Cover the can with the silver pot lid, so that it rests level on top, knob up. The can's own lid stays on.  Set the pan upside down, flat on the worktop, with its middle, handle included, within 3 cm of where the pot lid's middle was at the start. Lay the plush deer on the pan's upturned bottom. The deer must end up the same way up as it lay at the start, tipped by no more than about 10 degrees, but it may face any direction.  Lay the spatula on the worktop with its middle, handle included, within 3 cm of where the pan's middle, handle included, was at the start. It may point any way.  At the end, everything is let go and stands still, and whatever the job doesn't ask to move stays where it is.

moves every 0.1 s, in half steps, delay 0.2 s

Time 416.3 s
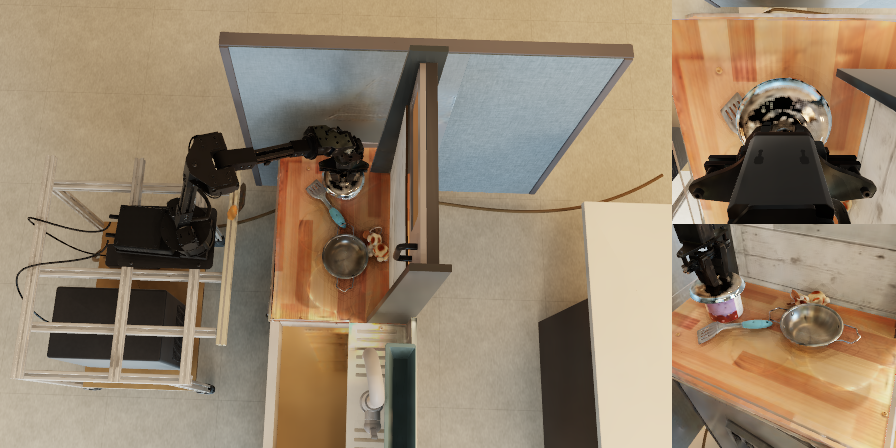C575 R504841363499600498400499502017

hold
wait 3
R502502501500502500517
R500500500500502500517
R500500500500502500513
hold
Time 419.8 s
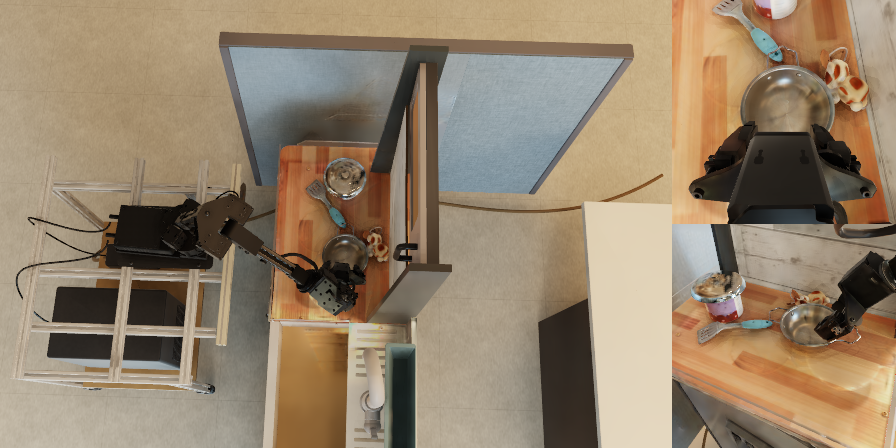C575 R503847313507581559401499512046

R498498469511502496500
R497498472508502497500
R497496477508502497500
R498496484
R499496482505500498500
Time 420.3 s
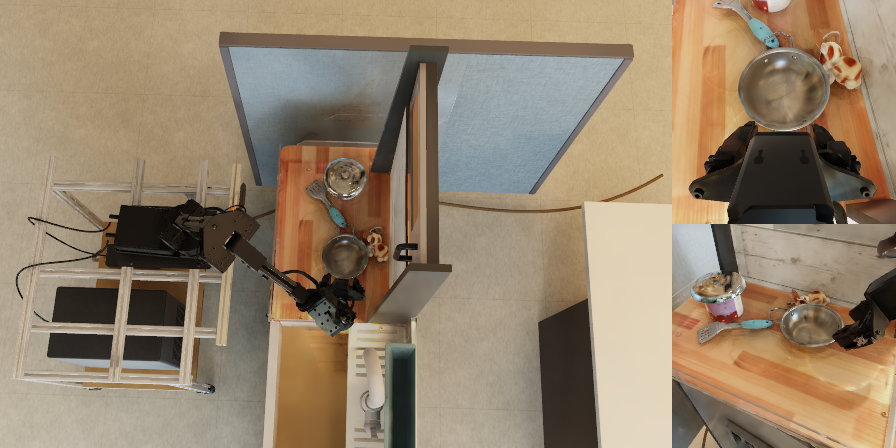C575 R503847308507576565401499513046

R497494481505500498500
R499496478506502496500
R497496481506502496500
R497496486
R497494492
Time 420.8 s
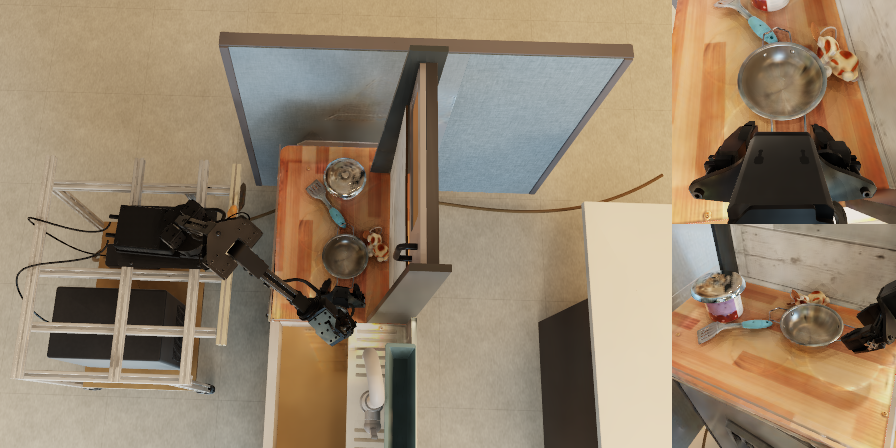C575 R503848305508574567401498514046

R499492493
R498492495
R498492495
R498494495
R500496496
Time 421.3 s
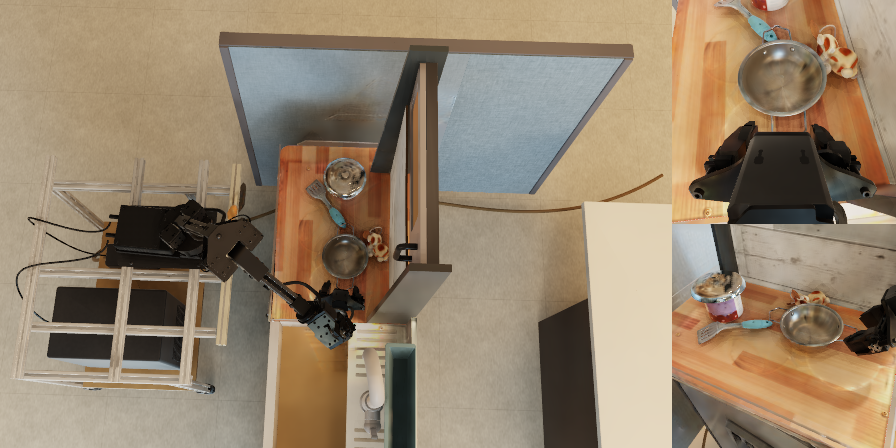C575 R503848305508573568401498514046

hold
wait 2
R503506512500498500500
R507510525
R508510527500496500500
R505508518
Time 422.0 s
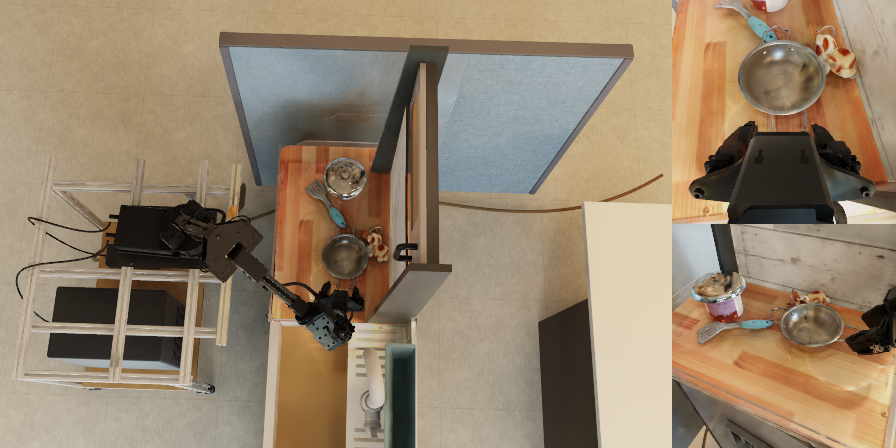C575 R503847305509572569401499514046

R505512518
R506516516
R504518515
R504518515
R504518515
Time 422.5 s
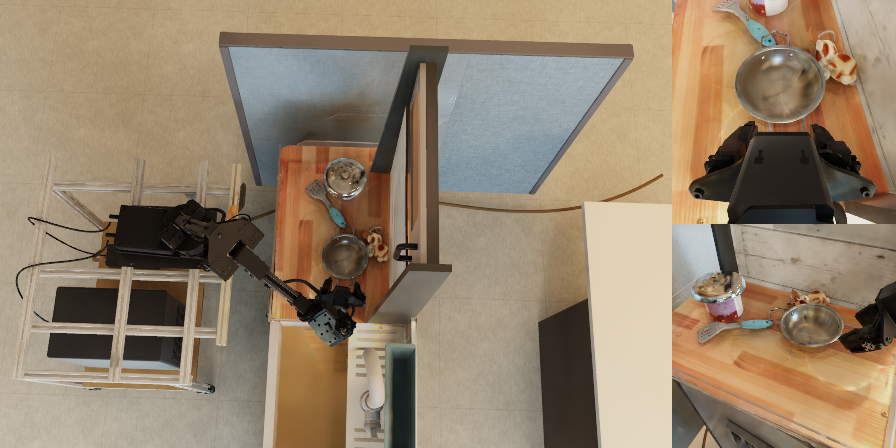C575 R504849307509572569401500513046

R503520512
R502516510
R502512510
R502508510
R503508508
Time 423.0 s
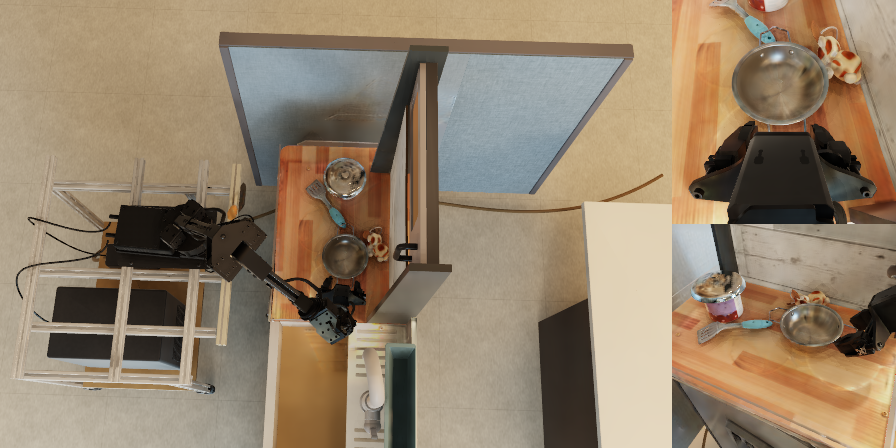C575 R504851308509572569401500513046

R503506508
R503506508498498499460
R502506505497498501460
R501502503497500501466
R501502503500500500466
R499502502500500500466
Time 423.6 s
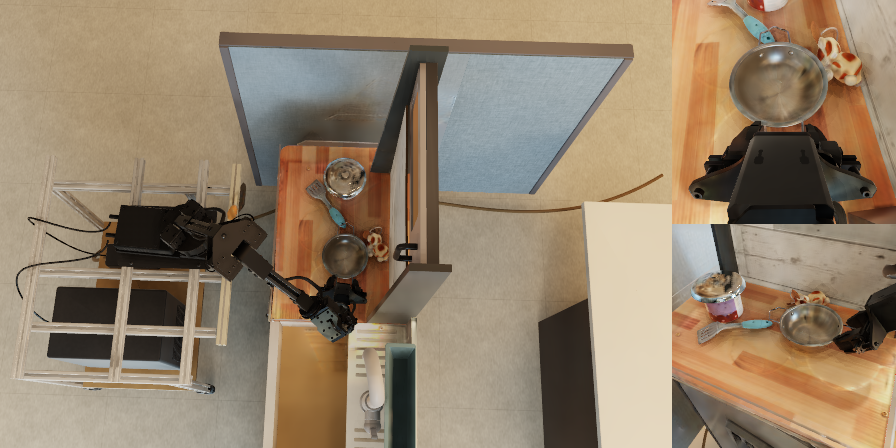C575 R505852309509572569401500513035

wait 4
R491480500498502504507
R482458501499504508500
R477446503496512520500
R477438499494518528500
R474442504495516531500
R475450507495516531500
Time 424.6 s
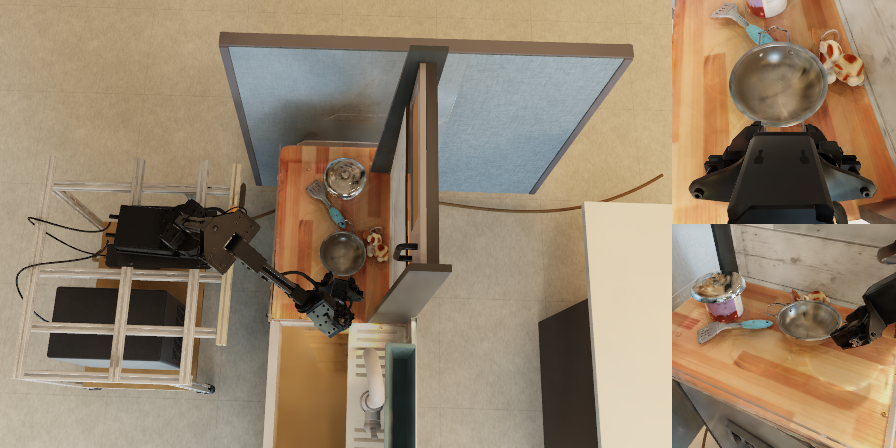C575 R501845310506575565403488522035

R474456510497518531500
R474458510495518531500
R476464511495518533500
R477468514495518533500
R478472516496516533500
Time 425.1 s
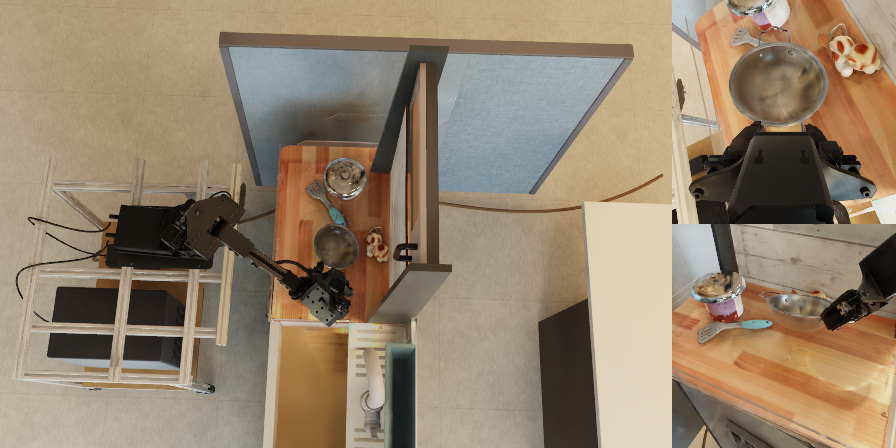C575 R496837312495579561416463541035

R476476516496516533500
R475476517495518533500
R477476518495518533500
R476474520497518531500
R476476520496518533500
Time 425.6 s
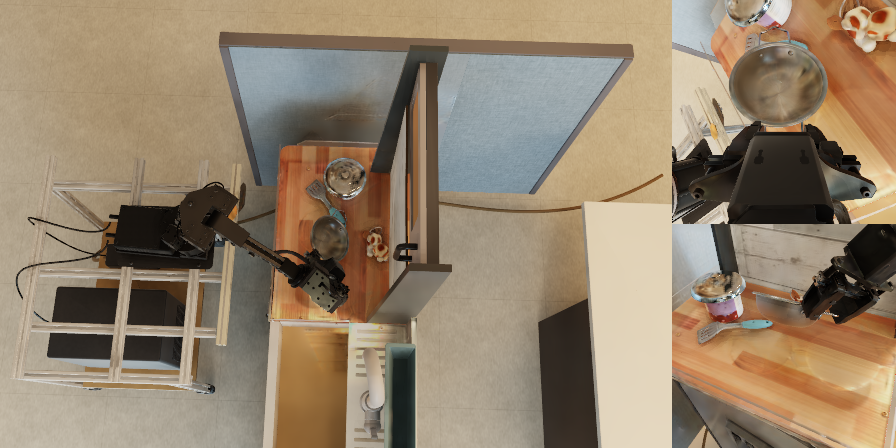C575 R491833317483578560439444556035

R476476520496516533500
R476476520496516533500
R476476520495518533500
R476476520495518533500
R476474520496518535500
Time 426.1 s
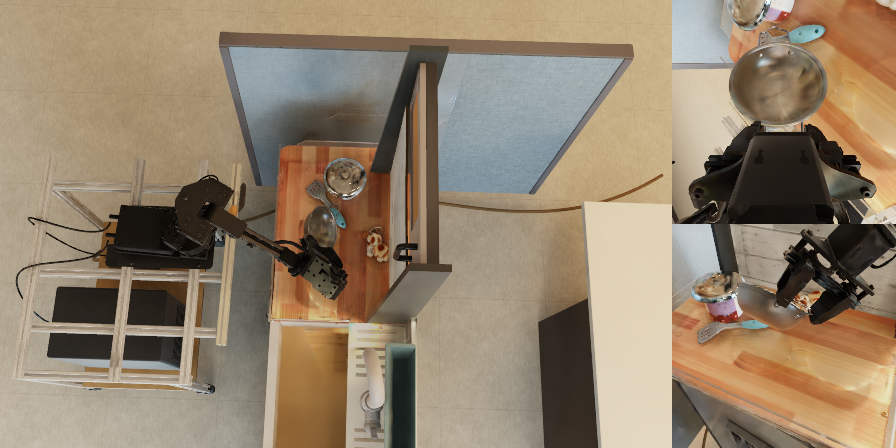C575 R487830323471574561469433567035

R476472520496518535500
R478472521496518533500
R480470522497518531500
R480472520496518533500
R482472521496518533500
